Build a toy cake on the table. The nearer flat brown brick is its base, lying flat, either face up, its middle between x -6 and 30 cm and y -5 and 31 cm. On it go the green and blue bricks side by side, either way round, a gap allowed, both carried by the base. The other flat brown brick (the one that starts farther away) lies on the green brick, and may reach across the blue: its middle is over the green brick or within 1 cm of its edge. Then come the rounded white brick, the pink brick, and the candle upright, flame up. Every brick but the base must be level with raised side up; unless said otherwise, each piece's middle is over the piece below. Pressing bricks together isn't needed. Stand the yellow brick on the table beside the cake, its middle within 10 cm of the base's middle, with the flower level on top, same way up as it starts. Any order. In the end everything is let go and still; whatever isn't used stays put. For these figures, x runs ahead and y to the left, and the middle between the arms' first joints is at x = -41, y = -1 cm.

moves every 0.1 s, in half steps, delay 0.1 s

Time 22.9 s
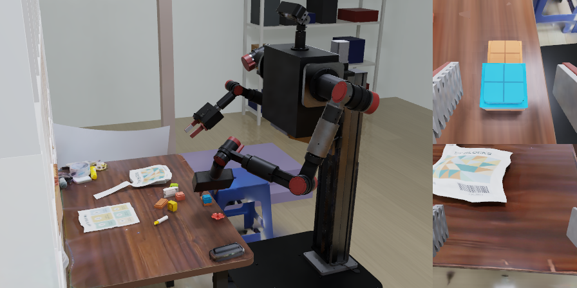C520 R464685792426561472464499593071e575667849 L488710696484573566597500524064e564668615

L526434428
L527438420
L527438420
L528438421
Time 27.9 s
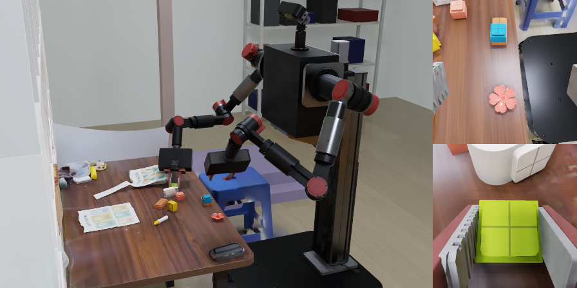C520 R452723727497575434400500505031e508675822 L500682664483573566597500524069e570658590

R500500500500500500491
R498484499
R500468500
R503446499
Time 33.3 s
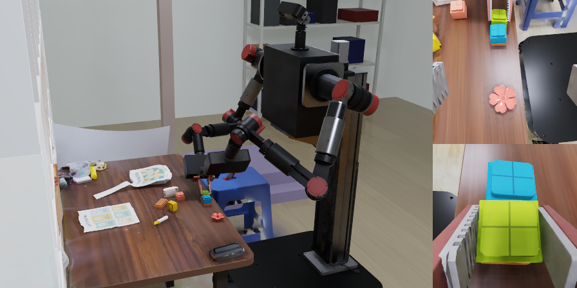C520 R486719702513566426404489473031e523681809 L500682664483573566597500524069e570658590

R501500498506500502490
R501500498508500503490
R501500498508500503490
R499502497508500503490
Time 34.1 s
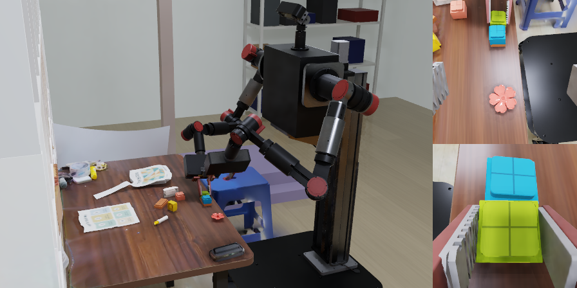C520 R485719701511572432404489473031e520680806 L500682664483573566597500524069e570658590

R496502499504502495490
R496500499503500492490
R498500499503500492490
R498500499503500492490
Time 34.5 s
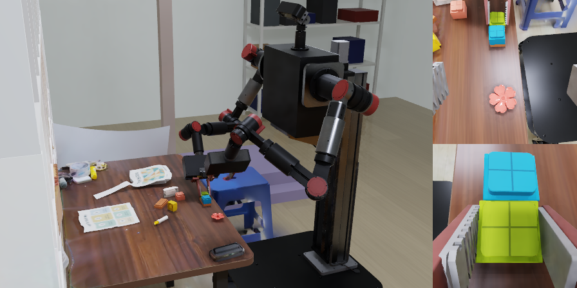C520 R485720701514574434404494473031e518679804 L500682664483573566597500524069e570658590

R498502499503500492490
R498502499503500492490
hold
hold
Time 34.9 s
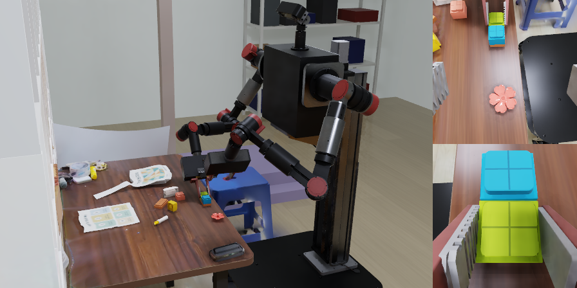C520 R485720701518574435404500473031e516678803 L500682664483573566597501524069e570658590

hold
hold
R500500500500500500514
R500500500500500500513
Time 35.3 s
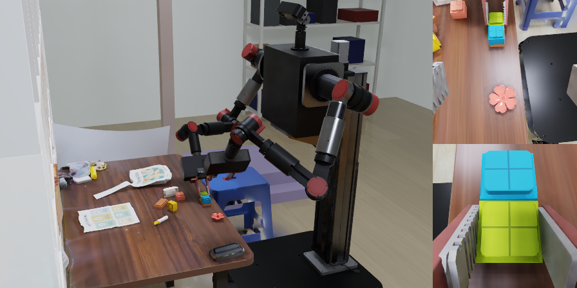C520 R485720701518574435404500473034e516678803 L500682664483573566597501524069e570658590

R500500500500500500508
hold
hold
hold
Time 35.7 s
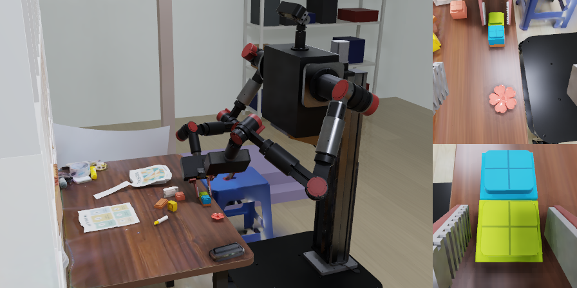C520 R485720701518574435404500473044e516678803 L500682664483573566597501524069e570658590

R499484504
R497470508
R491446507500500500510
R487428506500500500510
R462428482502488513500
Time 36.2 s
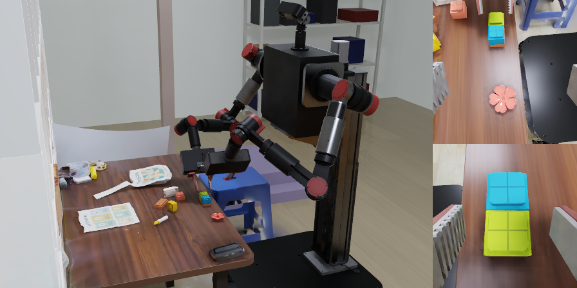C520 R484710702518574435404500473054e511675800 L500682664483573566597501524069e570658590

R438436461505476523500
R436440458506474525500
R441442462507474528500
R467466480505486517500
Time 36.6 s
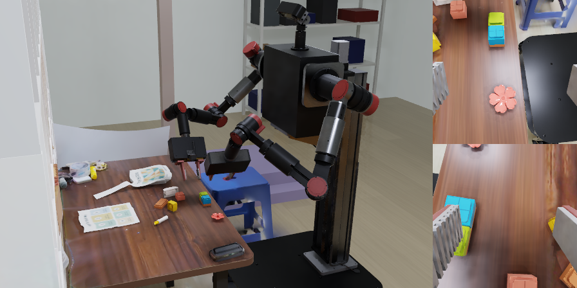C520 R470697695515580442412484456054e499667793 L500682664483573566597501524069e570658590

R493492495
hold
hold
hold
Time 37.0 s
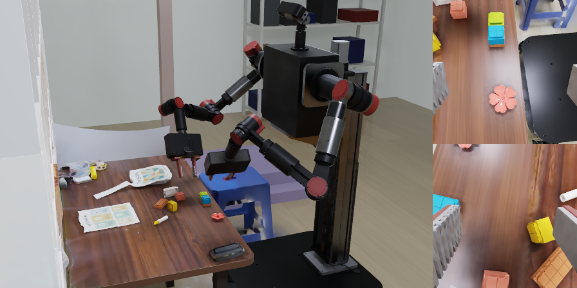C520 R469695694514580442413482454054e495663790 L500682664483573566597501524069e570658590

hold
R498502499499498502500e500500500
R494510498500492511500e500500500
R492520497503484522500e500500500
R487528495506478532500e497500501
R483532494507470541500e497498501
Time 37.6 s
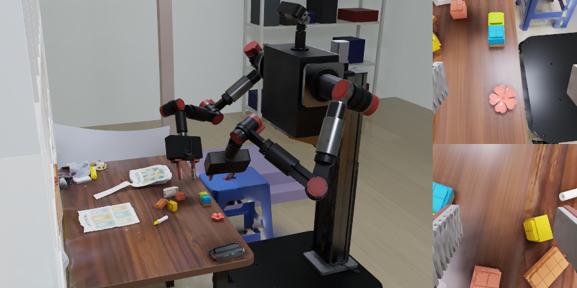C520 R468700693509584446422472444054e495664790 L500682664483573566597501524069e570658590

R479536493508462550500e497500501
R477538492510456555500e497500501
R475536493513452558500e496498501
R473534492514448560500e496498501
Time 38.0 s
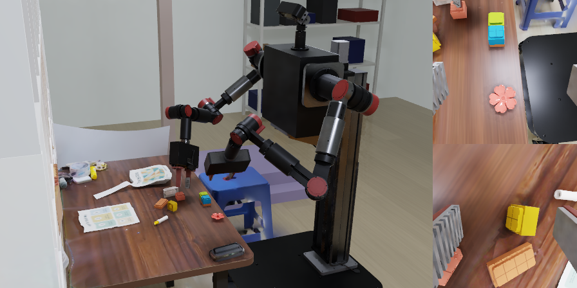C520 R464707692493587452454454424054e495664791 L500682664483573566597501524069e570658590

R474532491517444559500e496498501
R475528487519442560500e496496501
R479522486521442561500e496498501
R483520488521444559500e495498502
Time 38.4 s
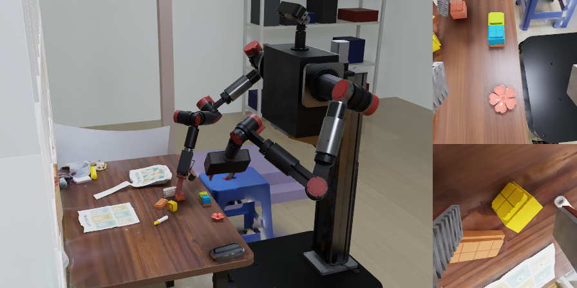C520 R458715690471585456520461410054e493663791 L500682664483573566597501524069e570658590

R486516486520446552500e495498502
R488512485519450547500e495498502
R494508487517458540500e496498501
R498506489514466531500e497498501
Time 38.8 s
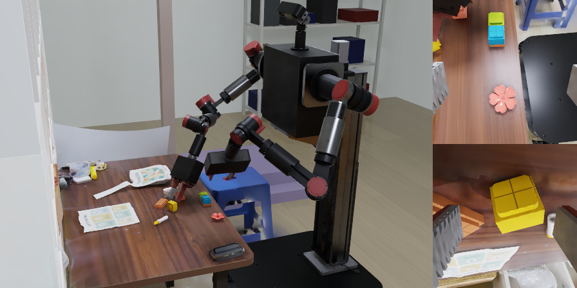C520 R456717688459580455558484420054e493663792 L500682664483573566597501524069e570658590

R499504491511474523500e497498501
R499504496505486515500e497500501
R498502499502496505500e500500500
hold
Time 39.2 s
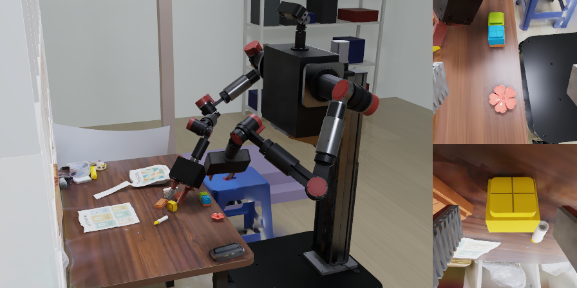C520 R455718686455576453572499430054e492662792 L500682664483573566597501524069e570658590

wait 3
R499512496
R500522494
R498526493e532522493
R498520495e536526494
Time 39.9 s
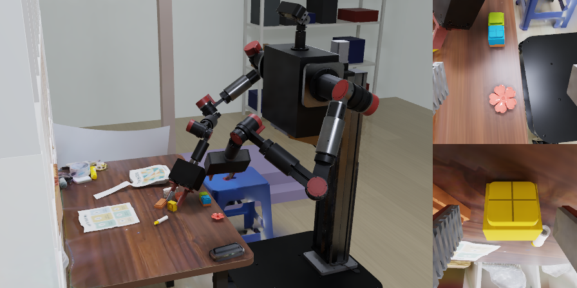C520 R455721685455576453572500430054e493663791 L500682664483573566597501524069e570658590

R501516496
R501510496
R501506498500498500467
R500502500500498500467
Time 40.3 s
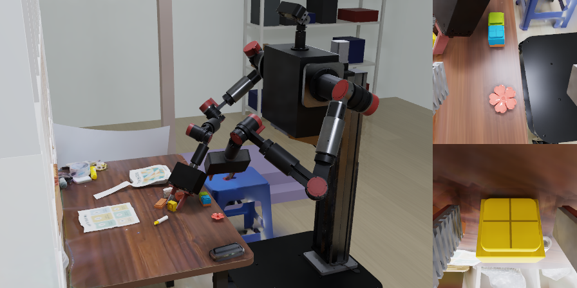C520 R455724684455576453572500431044e498666790 L500682664483573566597501524069e570658590

R499500502500500500477
R500500500500500500489
R500500500500500500491
R500500500500500500491
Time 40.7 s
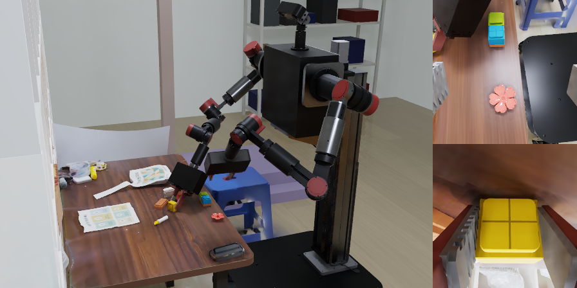C520 R455724684456576453572499431031e497666790 L500682664483573566597501524069e570658590

R500500500500500500491
R500484500
R500468500
R503444499e497496497
R504426499e492492493
R520426499496512488490
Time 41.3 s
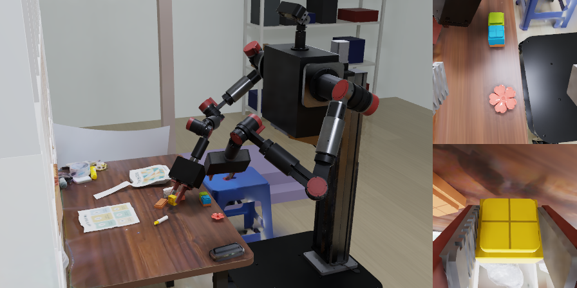C520 R456713685456576453572499431031e497665788 L500682664483573566597501524069e570658590

R534428500494522475490
R523460500497512484490
R505488498
hold
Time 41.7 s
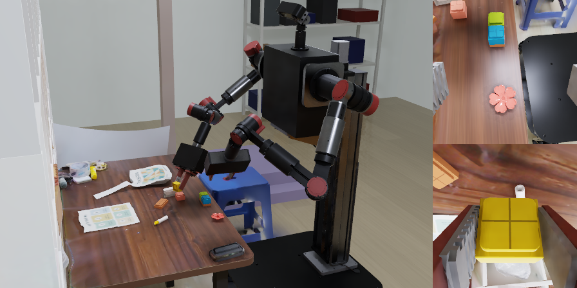C520 R460703684460579454565490425031e496663785 L500682664483573566597501524069e570658590

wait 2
R503500499499504496490e503500497
R513502494493512485490e513506494
R527504491483524470490e524514492
R539506491478536456490e536520489
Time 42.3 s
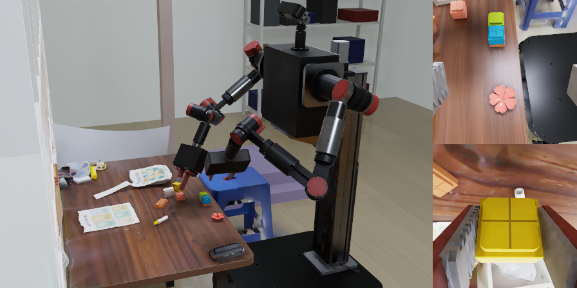C520 R462704683464581454555478420031e499664784 L500682664483573566597501524069e570658590

R549508488474546444490e543522486
R555510488473554433490e553522483
R559512489475558423490e560522481
R560514492476560419490e561520484
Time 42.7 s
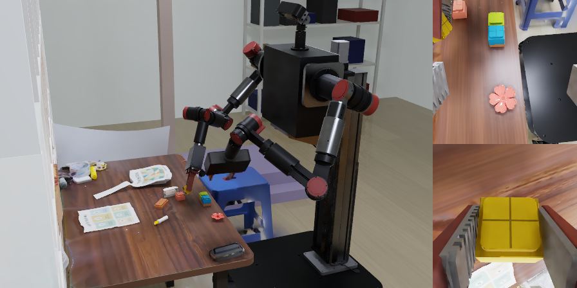C520 R473705681485584447501447415031e509668781 L500682664483573566597501524069e570658590

R563516495480564414490e565520485
R562514499482562413490e565516485
R559514500486558416490e562512488
R554514503491554420490e555508488
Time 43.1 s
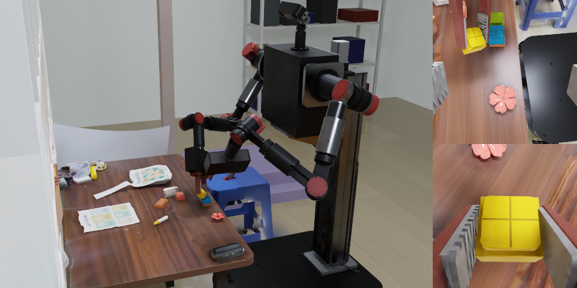C520 R484708680507578438439455435031e520672778 L500682664483573566597501524069e570658590

R548512502494546428490e548504490
R539510503496536439490e539502491
R528508504497526456490e527502495
R518504502499514474490e518502498
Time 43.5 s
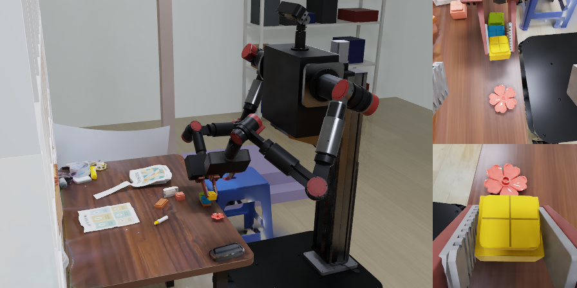C520 R494710681524567429407495464031e530673776 L500682664483573566597501524069e570658590

R506502500499504491490e505500498
hold
hold
hold
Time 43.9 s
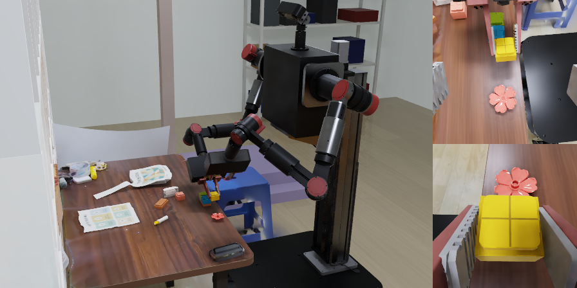C520 R495711681525566429406499466031e532673776 L500682664483573566597501524069e570658590

hold
R500510500
R499524502
R499528502
R499528502
R502528501
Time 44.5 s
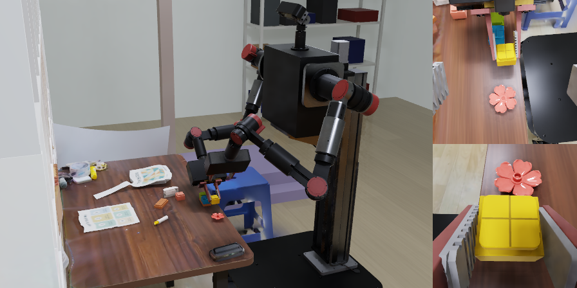C520 R495716681525565429406499465031e532673777 L500682664483573566597501524069e570658590

R501528503
R499528502
R499528502
R500516500
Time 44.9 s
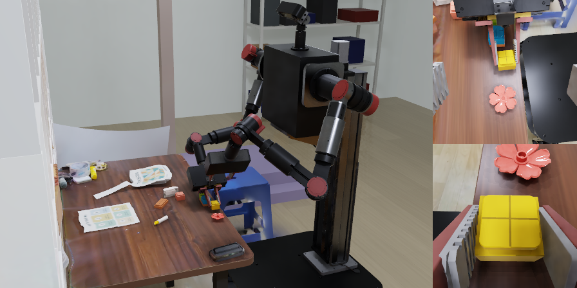C520 R495721681525565429406499465031e532674777 L500682664483573566597501524069e570658590

R500508500
R500508500
R500506500500500500514
R500502500500500500514
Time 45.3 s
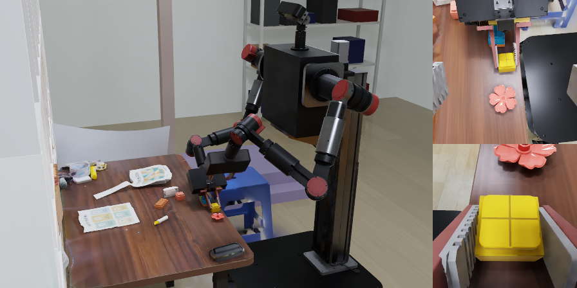C520 R495723681526565428406499466036e532674778 L500682664483573566597501524069e570658590

R499500502502500501508
hold
hold
hold
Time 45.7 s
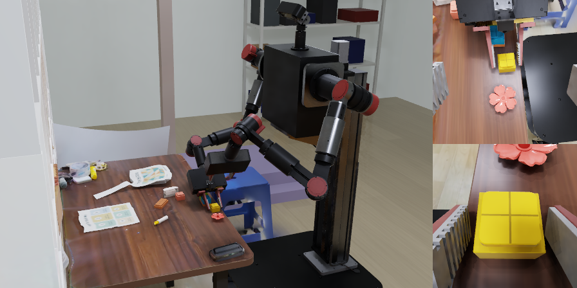C520 R495723681525565429406499466044e532674778 L500682664483573566597501524069e570658590

R499486504
R497470509
R493448512500500500510
R491430514500500500510
R475424510502516501500
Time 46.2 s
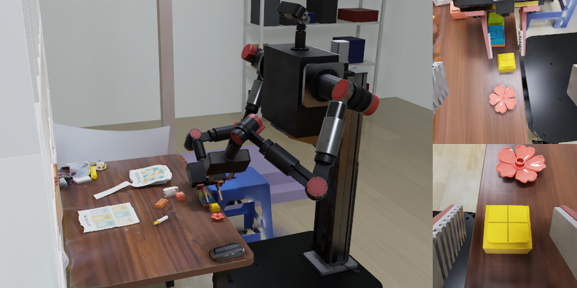C520 R494713684526565429406499466054e533674777 L500682664483573566597501524069e570658590

R463426508506532500500
R480462503504518499500
R496488501
hold
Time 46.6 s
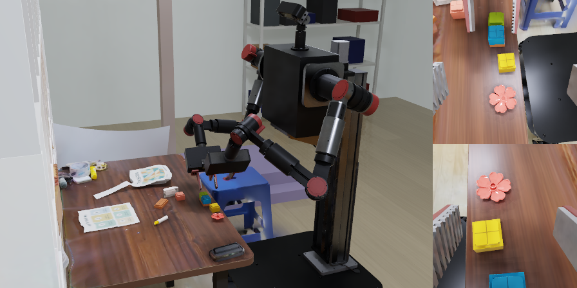C520 R489703685516567428402500479054e534673776 L500682664483573566597501524069e570658590

hold
hold
R468508501502512501500e495498496
R388528511508538501500e479490488
R314546527513560500500e461478478
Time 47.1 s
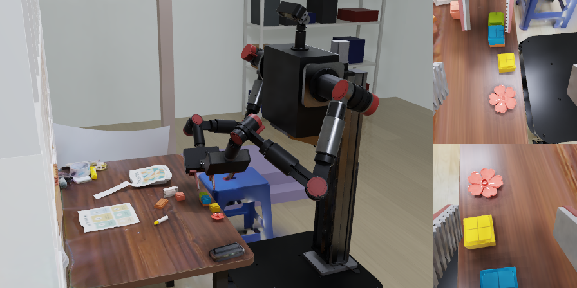C520 R483705685510568428401500487054e532673775 L500682664483573566597501524069e570658590

R298550542513566500500e454474473
R326544548511560500500e459474477
R393526532506538502500e473482486
R460508511502514501500e489492494
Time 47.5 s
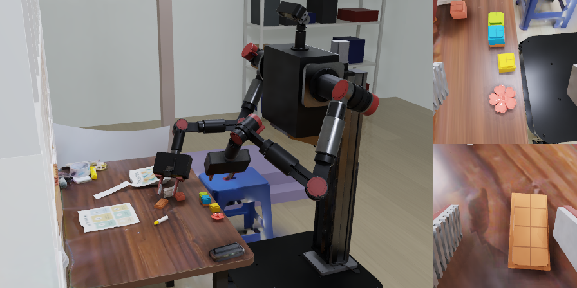C520 R444715694479574436405500531054e525668771 L500682664483573566597501524069e570658590

R493500502
R500500500
hold
hold
